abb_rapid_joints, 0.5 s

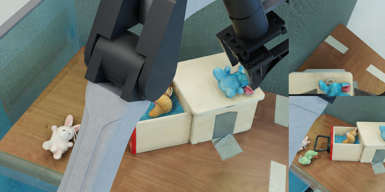R joints -15 124 116 -60 15 30, 451 -147 136, 28 -34 -90, -74 -67 2, 74. Camera -181 -201 652, 67 27 -69, 38 -93 0
MoveAbsJ [-15.3,123.8,116.3,-60.4,14.7,29.6], vmax, fine, tool0;
g_MoveTo 74.0;

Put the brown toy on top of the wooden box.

MoveAbsJ [-10.3,106.6,100.0,-53.6,12.7,20.6], vmax, fine, tool0;
